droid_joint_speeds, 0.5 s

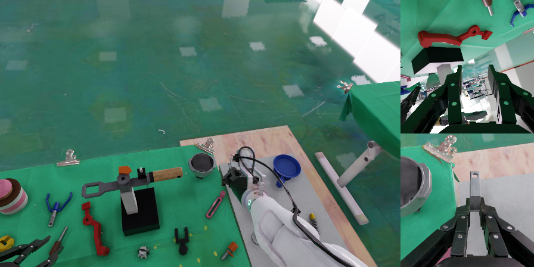R joints 55 -67 -47 56 -5 32 -31, 625 -300 58, 75 -10 -66, -14 -99 -1, 12. L joints -31 37 48 -81 20 7 -136, 460 215 118, 70 -42 -57, 65 71 27, 36. Camera 220 -48 763, 63 -19 -75, -20 -98 7

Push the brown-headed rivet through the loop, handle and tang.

[0.00, 0.00, 0.00, 0.00, 0.00, 0.00, 0.00, 1.00, 0.05, 0.01, 0.00, 0.08, -0.31, -0.13, -0.29, 0.63]
